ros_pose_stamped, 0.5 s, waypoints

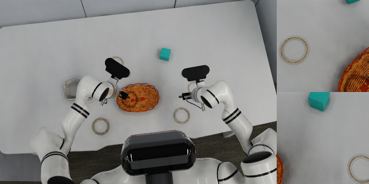R 335 -202 75, 27 4 -96, 7 -100 -2, 17. L 378 78 89, 22 -21 -95, -64 -77 2, 12. Camera 17 49 1366, 27 -3 -96, -12 -99 0
right_pose: {position: {x: 0.3352, y: -0.2020, z: 0.0754}, orientation: {x: -0.990, y: -0.033, z: -0.137, w: 0.014}}
right_gripper: {position: 0.0171}
left_pose: {position: {x: 0.3784, y: 0.0784, z: 0.0893}, orientation: {x: 0.930, y: -0.335, z: 0.138, w: 0.061}}
left_gripper: {position: 0.0121}

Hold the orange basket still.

right_pose: {position: {x: 0.3247, y: -0.2142, z: 0.0625}, orientation: {x: -0.990, y: 0.000, z: -0.140, w: 0.002}}
right_gripper: {position: 0.0167}
left_pose: {position: {x: 0.3762, y: 0.0619, z: 0.0794}, orientation: {x: 0.919, y: -0.364, z: 0.142, w: 0.059}}
left_gripper: {position: 0.0125}
